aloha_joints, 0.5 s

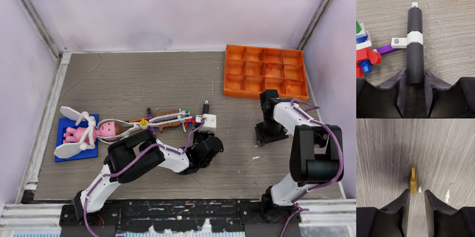R joints -1 92 53 -49 15 79, 259 -317 28, 2 -25 -97, -99 -17 2, 22. L joints -67 129 67 35 -55 -22, 320 -101 25, 95 -14 -27, -14 -99 -1, 24. Camera -162 -9 962, 49 1 -87, -1 -100 -2
[-1.164, 2.255, 1.164, 0.618, -0.962, -0.388, 0.27, -0.014, 1.613, 0.924, -0.858, 0.263, 1.386, 0.25]

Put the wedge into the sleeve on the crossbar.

[-1.164, 2.255, 1.164, 0.618, -0.962, -0.388, 0.23, -0.028, 1.619, 0.906, -0.804, 0.262, 1.357, 0.24]
